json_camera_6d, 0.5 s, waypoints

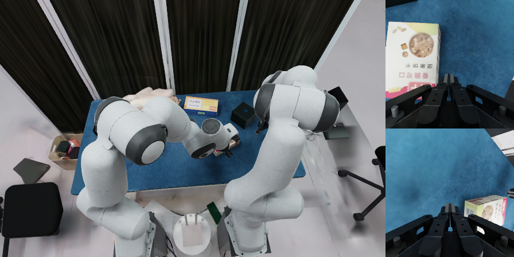R 353 14 1204, -44 70 56, -73 8 -68, 1. L 167 112 1147, 30 37 88, 53 70 -47, 1. Camera 1105, -1 -54 -84
{"right": {"position": [0.353, 0.014, 1.204], "rotation": [0.519, 0.711, -0.474, -0.731, 0.081, -0.678], "gripper": 0.001}, "left": {"position": [0.167, 0.112, 1.147], "rotation": [0.794, -0.607, -0.016, 0.529, 0.705, -0.473], "gripper": 0.001}}

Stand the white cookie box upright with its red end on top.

{"right": {"position": [0.290, 0.011, 1.200], "rotation": [0.505, 0.719, -0.477, -0.777, 0.138, -0.614], "gripper": 0.000}, "left": {"position": [0.104, 0.098, 1.149], "rotation": [0.826, -0.563, 0.023, 0.504, 0.721, -0.476], "gripper": 0.000}}
